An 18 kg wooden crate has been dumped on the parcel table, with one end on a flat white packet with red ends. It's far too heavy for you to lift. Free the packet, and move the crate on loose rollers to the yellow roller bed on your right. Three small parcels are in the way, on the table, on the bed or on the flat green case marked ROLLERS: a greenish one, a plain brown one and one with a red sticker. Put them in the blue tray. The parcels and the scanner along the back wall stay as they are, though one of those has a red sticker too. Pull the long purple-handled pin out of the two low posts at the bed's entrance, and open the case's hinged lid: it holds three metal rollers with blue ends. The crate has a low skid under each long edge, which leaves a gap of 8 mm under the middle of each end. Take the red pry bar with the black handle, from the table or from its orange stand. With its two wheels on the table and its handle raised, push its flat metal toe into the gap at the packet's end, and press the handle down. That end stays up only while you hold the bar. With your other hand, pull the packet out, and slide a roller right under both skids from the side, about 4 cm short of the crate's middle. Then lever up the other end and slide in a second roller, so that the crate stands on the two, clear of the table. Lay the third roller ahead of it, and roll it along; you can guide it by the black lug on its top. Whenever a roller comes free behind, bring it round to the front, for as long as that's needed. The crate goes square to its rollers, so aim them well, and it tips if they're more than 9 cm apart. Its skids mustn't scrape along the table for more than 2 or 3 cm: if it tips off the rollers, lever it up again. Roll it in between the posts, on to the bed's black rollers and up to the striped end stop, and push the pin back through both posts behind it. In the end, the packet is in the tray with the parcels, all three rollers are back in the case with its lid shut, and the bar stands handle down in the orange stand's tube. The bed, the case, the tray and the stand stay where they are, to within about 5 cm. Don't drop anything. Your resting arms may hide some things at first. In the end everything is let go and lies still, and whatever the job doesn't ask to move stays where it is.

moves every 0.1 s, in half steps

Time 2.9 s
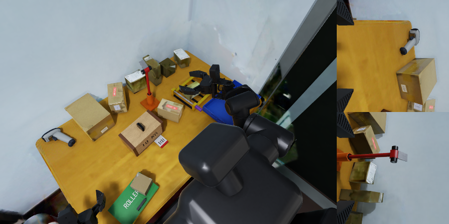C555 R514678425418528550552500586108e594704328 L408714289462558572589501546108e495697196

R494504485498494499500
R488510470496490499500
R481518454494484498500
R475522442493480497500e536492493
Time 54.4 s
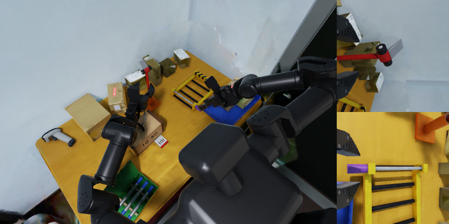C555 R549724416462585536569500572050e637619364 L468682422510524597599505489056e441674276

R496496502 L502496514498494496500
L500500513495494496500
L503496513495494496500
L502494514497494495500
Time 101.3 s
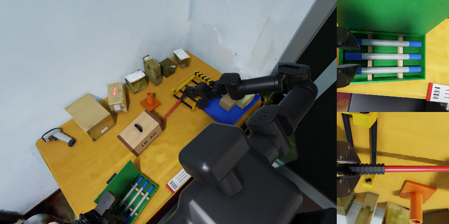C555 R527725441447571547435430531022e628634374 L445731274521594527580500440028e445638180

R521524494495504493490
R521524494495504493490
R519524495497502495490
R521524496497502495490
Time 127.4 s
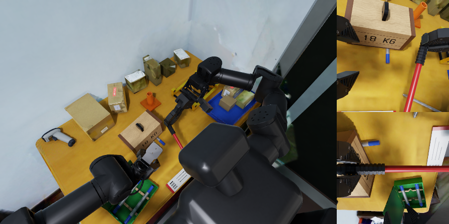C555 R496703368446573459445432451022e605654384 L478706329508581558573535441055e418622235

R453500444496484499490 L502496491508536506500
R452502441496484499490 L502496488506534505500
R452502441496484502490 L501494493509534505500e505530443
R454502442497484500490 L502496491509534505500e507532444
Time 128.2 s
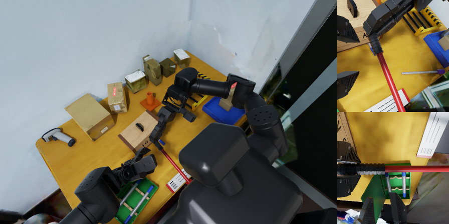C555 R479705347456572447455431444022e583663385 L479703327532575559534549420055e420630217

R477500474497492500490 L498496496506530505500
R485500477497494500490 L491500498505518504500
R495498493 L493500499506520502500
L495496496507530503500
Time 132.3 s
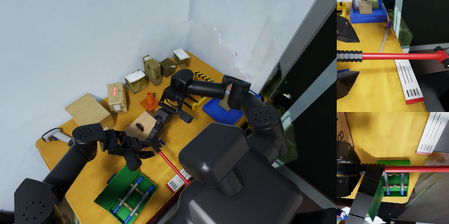C555 R477705344458572444456430443022e578664384 L486708338565571525440569460055e420633258

L505504504500500500460
L502500501500500500460
L502500501500500500460
L502500501500500500473
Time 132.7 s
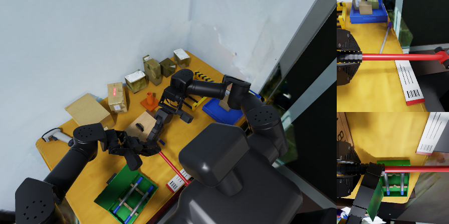C555 R477705344458572444456430443022e578664384 L486708338566571526440570460022e420634258

L500500500500500500479
L500500500500500500479
L500502500500500500479
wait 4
R500500500500500500532
R500500500500500500532
R500500500501500498527
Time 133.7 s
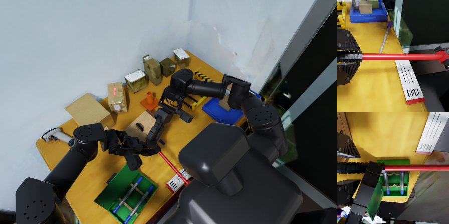C555 R477705344458572444456430443045e578664384 L486708338566571526440569460022e420634258

R500500500501500498512
hold
hold
hold
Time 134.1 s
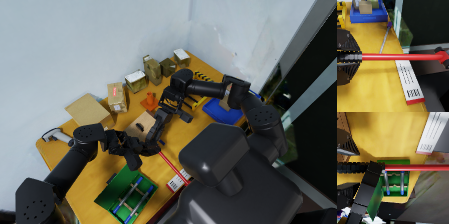C555 R477705344458572444456430443053e578664384 L486708338566571526440569460022e420634258

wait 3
R505490509
R512480517
R525470536501502498500
R536464547503506497500
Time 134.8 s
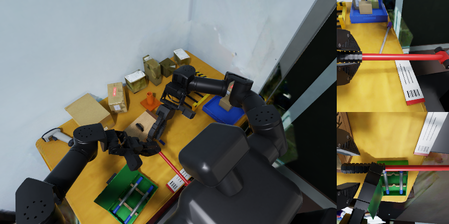C555 R481700348459572445455431443053e581661386 L486708338566571526440570460022e420634258

R527474537
R531490535504510495500 L487494494502494501490
R545500544505514491500 L472488487502488504490
R554502551504518488500 L456482478502482504490
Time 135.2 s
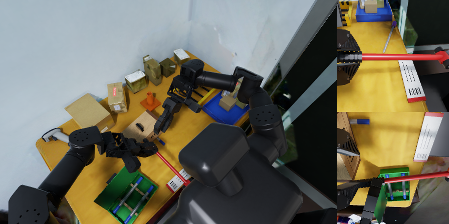C555 R488698356458576450447435445053e590656387 L482706337562572530442569457022e419633251

R552500550504518488500 L450476473505478504490
R542502537500518490500 L443476472505476507490
R532504524493520492500 L446476472505476507490
R514508501483520496474 L447476473505476504490e504510408
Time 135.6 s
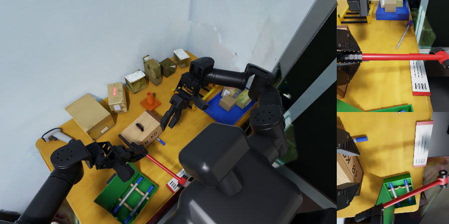C555 R496699362457577453436437455050e600652386 L469702331552573543448568449022e418631233

R501512486476520498474 L447476470505476504490e510514411
R494516472470520499480 L447474473505474504490
R491518467467520499493 L447474473505476507490
R490522464468520498500 L445468476506476505490
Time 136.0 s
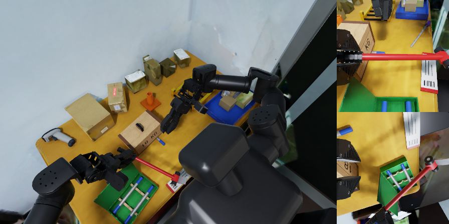C555 R493701357449566445432430480028e605654384 L457697326541574554456568441022e421633216

R492524465470518496500 L442464479507476503490
R498516478481510498500e512518489 L465476490506486502490
R498516478485512496500e512516489 L466472491507488501490
R489510473481516495500 L456462488510482500490
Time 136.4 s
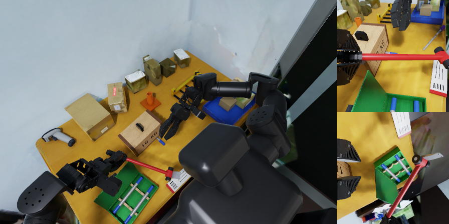C555 R491705351444558441429430498028e607657382 L448691323532571563463570439022e424634206

R493510474483512496500 L456464491510482500490
R492512478485512493500 L461460494510484498490
R493516474484514487500 L454452494510484498490
R494516469484512487500 L447450493511482499490
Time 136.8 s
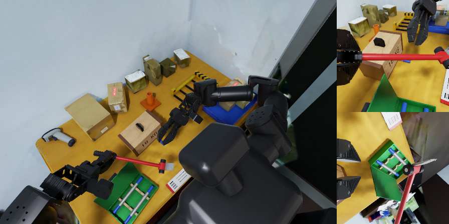C555 R489707346442555440425435513028e609659380 L439682321525566571471575440022e429636198

R494516467487512484500 L447450496514482498490
R491518467488512483500 L447448496513480497490
R492516465488510483500 L445444495513480497490
R496510476493506489500 L466466498508488499490
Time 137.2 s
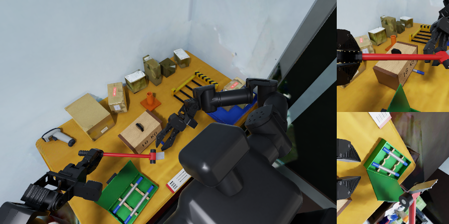C555 R487710340443557440420446525028e609660380 L429672320517559579481580444022e433637192

R494508475493506489500 L464468497508488499490
R490514471491512482500 L455456495511484499490
R490516464489512481500 L444446496513482497490
R488516457486514479500 L443454495511482499490
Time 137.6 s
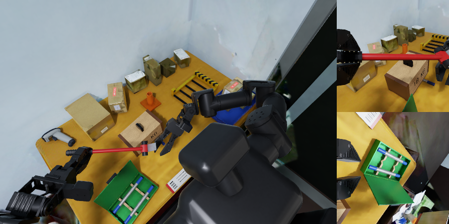C555 R485714335446560441416458535028e607662380 L421664319509554584488584448022e435638189

R482520452483516473500 L434462493507478503490
R481520447484516472500 L438482494501478506490
R481518447484516472500 L445500495495482509490e503488497
R481516447486516473500 L458526495489486514490e499486502
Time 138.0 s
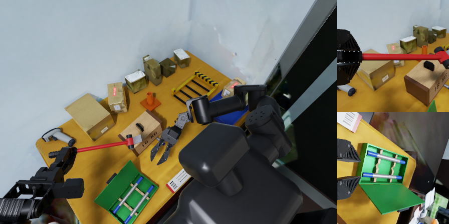C555 R481719325451564441415482550028e599668379 L408662318494554584491583445022e436637188

R480518451489516473500 L465546495482490516490
R480518451494512472500e433544487 L474560497477492515490
R479516452497508472500e420542484 L470560499477490515490
R477508456501504473500 L473564499477492515490
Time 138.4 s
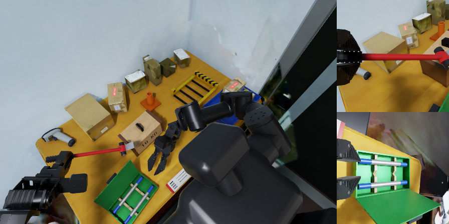C555 R479724315462572442418504558028e584676377 L400673317480565573487572432022e434636191

R475510464510502472500 L474564500477492515490
R479512462513498472500 L476560498477492515490
R482508465512496476500 L481550498482494513490
R484508475511496480500 L486540499487494510490
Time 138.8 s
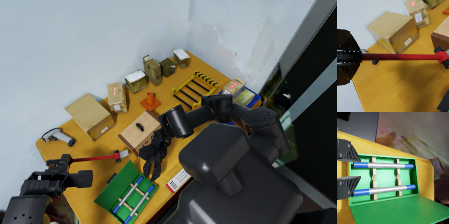C555 R476727308478583448420515558028e562677373 L395684316469572562484560422022e430636195

R488510477511496483500 L488532498489496507490
R489510478511496483500 L493526499491498505490
R491508480508498483500 L490520500493498505490
R491506485506498487500 L491516498495498503490
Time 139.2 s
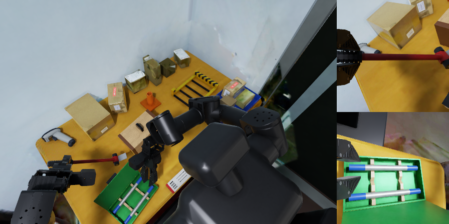C555 R474729304490588453421521557028e548675369 L393688316465574557484555418022e429636197

R495504491505498491500e465478495 L494512498
R495504493505500494500e468478498 L496506499
R493504497506500492500 L497502500
R495506493505498491500
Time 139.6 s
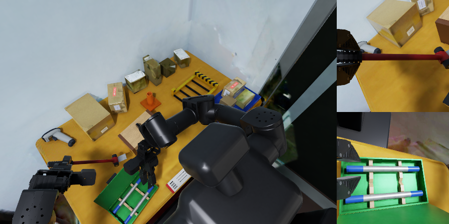C555 R473730302496590456422524557028e541671368 L393689316465575556484554418022e429636198

R495506491505498491500
R497504495503500493500
R497502497
Re496488505
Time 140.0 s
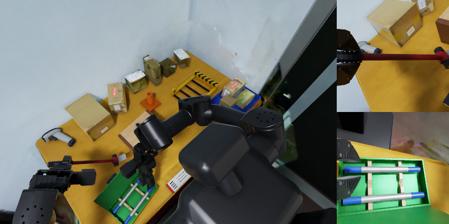C555 R473731300500591458422526557028e537669366 L393689316464575556484554418022e429636198

Re498490506
R497500507
R498500506
R499502504
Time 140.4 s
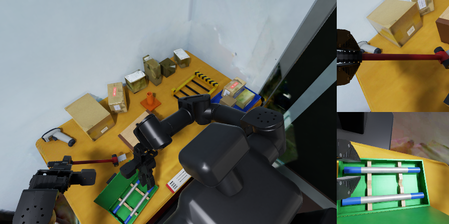C555 R473731300500591458422526557028e537669366 L392689316464575556484554418022e429636198

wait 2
R502514501
R504528498
R508538496
R508536496
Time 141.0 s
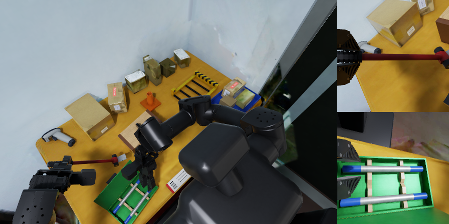C555 R473735300499591458422526557028e538670366 L392689316464575556484554418022e429636198

R507530498e504496508
R507524498e501488508
R503518505
R503516503
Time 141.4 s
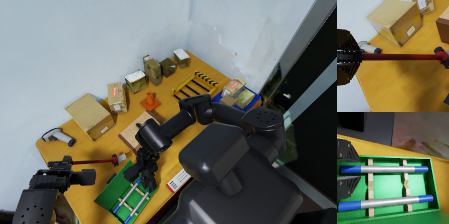C555 R474740299499591458422526557028e539669367 L392689316464575556484554418022e429636198

R503514500
R503516500
R503516500e498486509
R504512501e497482510
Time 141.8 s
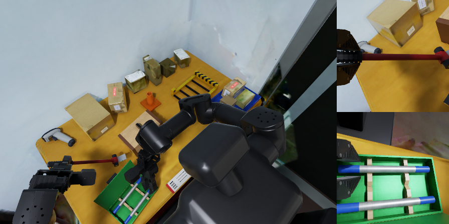C555 R475742298499590457422526557027e539669367 L392689316464575556484554418022e429636198

R502506507503500500472
R502502504503500500472
R500500500500500500482
R499500502500500500485
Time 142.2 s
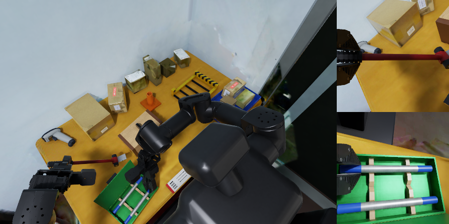C555 R475743299499591458422526557016e538668368 L392689316464575556484554418022e429636198

R499500502500500500485
R499500502500502500485
hold
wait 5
R495486503
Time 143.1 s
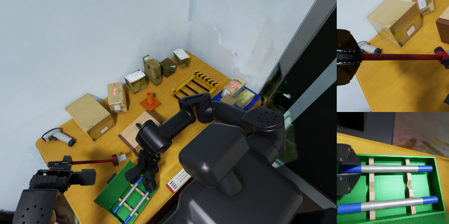C555 R475743299500591458423526558016e539668368 L392689316464575556484554418022e429636198

R493472505
R494450511496504505490
R497438513491506511490e525480533
R515460520488516518490e576504546 L507508503495492506490
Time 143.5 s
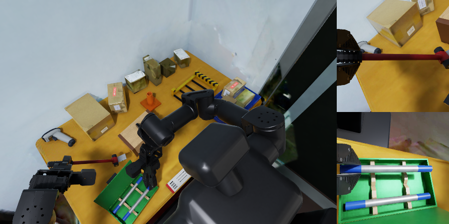C555 R476735301493589456424524561016e544667372 L392689316462574555485554417022e428636199

R531482525484522523490 L516514505494486511490
R551494520480524522490 L543526514492482514490
R552494519480524522490 L546532514486474517490
R551492520481524521490 L559538519487476516490
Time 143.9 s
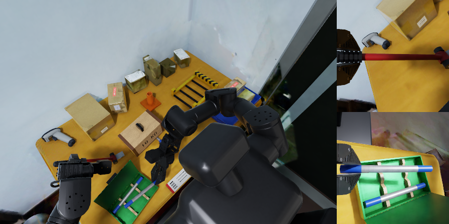C555 R484733306470580448432520571016e573671379 L396693318443571541494546412022e423638209

R550494525482526519490 L554538515487476516490
R553492527482524516490 L545536511488480511490
R555490531481524511490 L538530510491486508490
R551486536483526505490 L519524505493492505490
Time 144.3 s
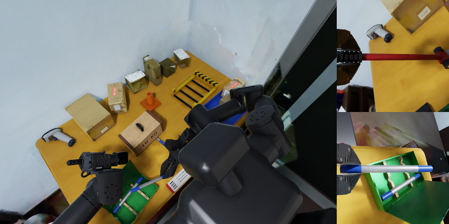C555 R493731313452569446444523580016e601667379 L404698321432568528502541409022e418642227

R551486539484526500490 L513522506
R547484540484524497490 L512518507
R545486544487524494490 L517516514
R532488536491528492490 L520510516
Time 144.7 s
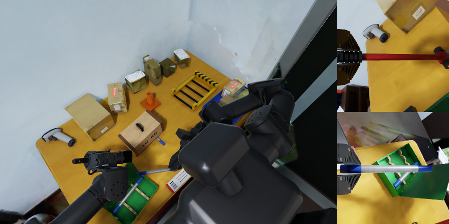C555 R503729322443565450461533586016e616656378 L407701324432568528503540408022e418643233

R526494526492528491490 L522504518
R515500510495528491490 L525504517
R505506507497530487490 L525504517
R498510490498530486490 L518504512
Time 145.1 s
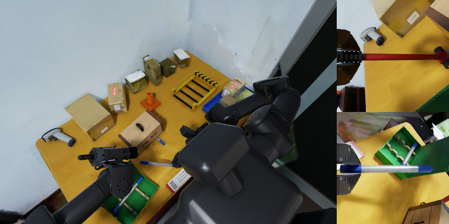C555 R505730326439570463486537592016e620653376 L412701328432568528503540408022e418644239

R488514486503530484490 L512504510e499486527
R487514474500530484490 L503512497504500495490e498486499
R486516473500530484490e474570481 L491518485506500492490
R487518474500530484490e469578475 L483532473510498485490
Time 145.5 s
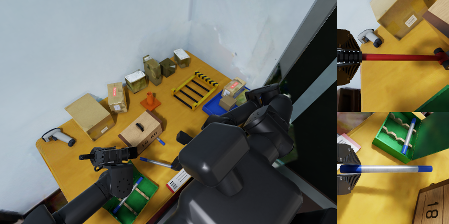C555 R504735324442579480513533593016e614664374 L411703328435569532504545411022e418643237

R480514477500532487490 L479540468512498482490
R481516479501532486490 L484546466513500480490
R484520475500530484490 L486550466512500479490
R484520475497532485490 L487560459509498479477
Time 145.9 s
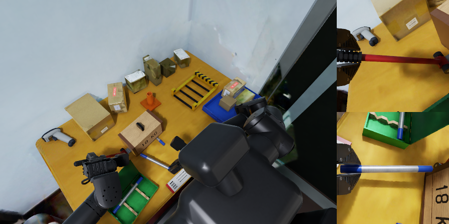C555 R501739323449586497540527587016e606679367 L406708324444571542509556418024e420645221

R486520476498532483490 L489564460508498478477
R486522473500530484490 L491568460507498475477
R486520473500528487490 L496568463507498475490
R492512478499518492490 L504556470501500483490
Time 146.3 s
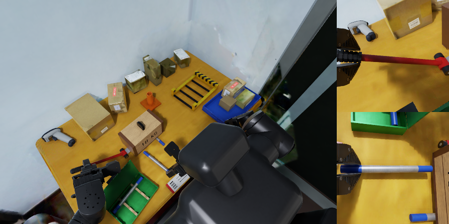C555 R499743320459591508561520576016e597691358 L402715321452572550516564425024e424645210

R493508484497510495490 L509552473500502484490
R493506492499510494490 L510556475501500483490
R493506489501510496490 L512554476499500482490
R494504488500506497490 L515550478498502483490
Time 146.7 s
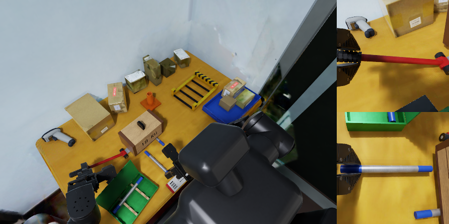C555 R498745320464592512568517572016e593695354 L399720319456572554521566428024e425644206

R498504490 L519542479497502487490
R497500495 L521540481497502487490
R497498495 L521542481497502487490
R497498495 L522542482496502486490
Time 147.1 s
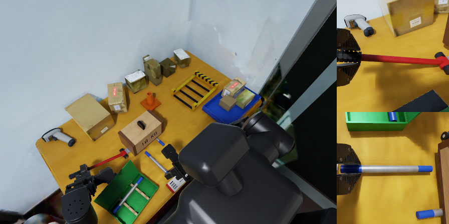C555 R498745319465593512568517571016e593695353 L398722318459572556523568430024e426644204

R497498495 L522544482496502486490
R497498495 L522542482497502487490
R498498496 L525536484496502489490
L527532486493502489490
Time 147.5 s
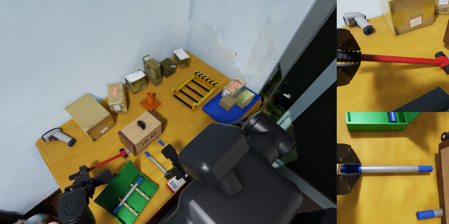C555 R498745319465593512568517571016e592696353 L398724318460572558524569431024e427644203

L527530486492502491490
L527530486493502492490
L527530486493502492490
L527530486493502492490
L527530486493502492490
L527530486493502492490
R490500502501502498490 L527530486493502492490
R484500507 L527530486493502492490
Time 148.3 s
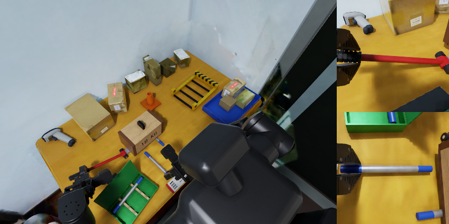C555 R497745319465593512568517571016e590695354 L398724318460572557524568431024e427644203

R473500517504500495490 L527530486493502492490
R466500529508500493490 L527530486493502492490
R457498537508500496490 L527530486493502492490
R458498546511498496490e444470544 L527530486493502492490
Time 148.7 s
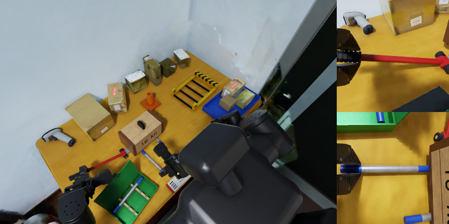C555 R490745323469594515569512571016e580692360 L398724318460572557524568431024e427644203

R459500544507500495490 L527530486493502492490
R459498544508500496490 L527530486493502492490
R458498543507502498490 L527530486493502492490
R456496545505502497490 L527528486493502492490
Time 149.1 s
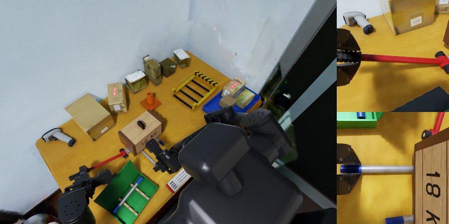C555 R483746331472594518569506572016e571688365 L398724318460572557524568431024e427644203

R455496546505502497490 L527528486493502492490
R454496548505502497490 L527530486493502492490
R458496546505502497490e459472519 L526530487493502492490
R464496545507502498490e462468521 L526528487493502492490
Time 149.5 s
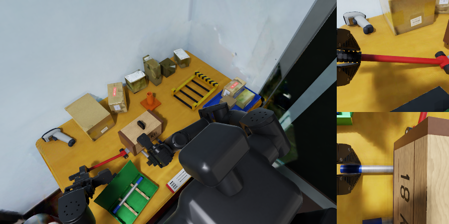C555 R475745339475594522570502572016e564685367 L398724318460572557524568431024e427644203

R477496528 L527528486493502492490
R491500524 L527530486493502492490
R497502526 L526530487493502492490
R499502527e495476522 L526528487493502492490
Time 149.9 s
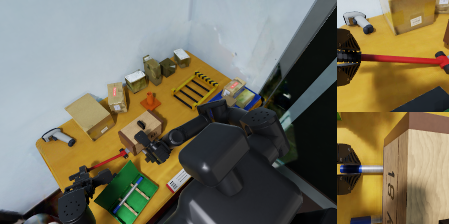C555 R473745343475594522569501572016e561681370 L398724318460572557525568431024e427644203

R498498524e494472523 L526528487493502492490
R503498525 L526530487493502492490
R504500521 L526530487493502492490
R502502517 L526528487493502492490
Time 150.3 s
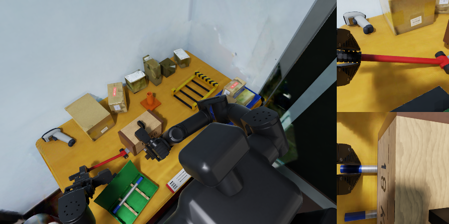C555 R473745347475594523569501572016e561678373 L398724318460572557525568431024e427644203

R502502517e499480517 L526528487493502492490
R504500521e498474519 L526530487493502492490
R502498520 L526530487493502492490
R501500511 L526528487493502492490
